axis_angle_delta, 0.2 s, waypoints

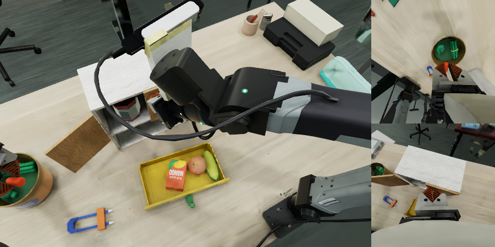R 356 -27 217, 71 20 -67, 28 -96 0, 0. L 360 350 136, -2 -1 -100, 82 -57 -1, 19. Camera 66 58 659, 41 -21 -89, -46 -89 0

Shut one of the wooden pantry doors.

right position: -1.4 -0.8 0.1; rotation: -0.50 0.51 -0.70 1.6
left position: -5.7 -3.0 2.9; rotation: 0.25 -0.12 -0.96 19.9; gripper: 1.5
